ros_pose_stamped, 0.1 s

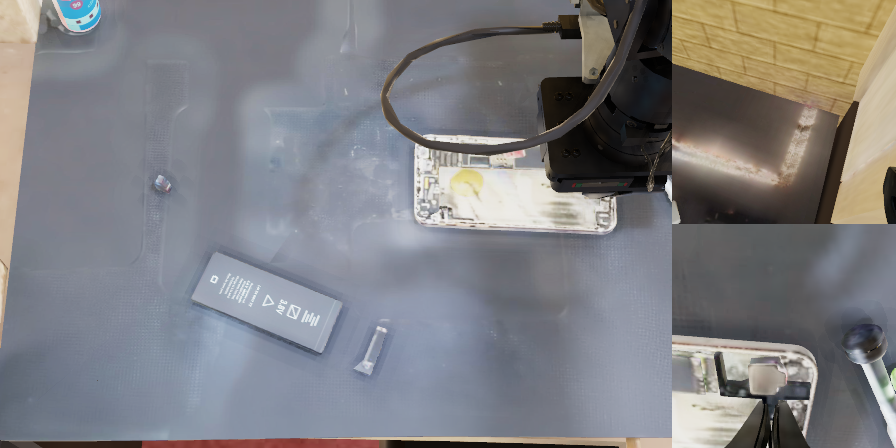R 248 -268 16, -1 1 -100, -28 -96 -1, 5. L 273 279 292, 81 1 -59, 3 -100 2, 98. Camera 32 -5 700, 33 -12 -94, -32 -95 1
right_pose: {position: {x: 0.2476, y: -0.2677, z: 0.0158}, orientation: {x: -0.990, y: 0.144, z: 0.004, w: 0.004}}
right_gripper: {position: 0.0046}
left_pose: {position: {x: 0.2734, y: 0.2794, z: 0.2921}, orientation: {x: 0.890, y: 0.018, z: 0.455, w: 0.004}}
left_gripper: {position: 0.0982}

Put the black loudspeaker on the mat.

right_pose: {position: {x: 0.2557, y: -0.2635, z: 0.0410}, orientation: {x: -0.988, y: 0.146, z: -0.045, w: 0.010}}
right_gripper: {position: 0.0000}
left_pose: {position: {x: 0.2735, y: 0.2794, z: 0.2922}, orientation: {x: 0.890, y: 0.017, z: 0.456, w: 0.004}}
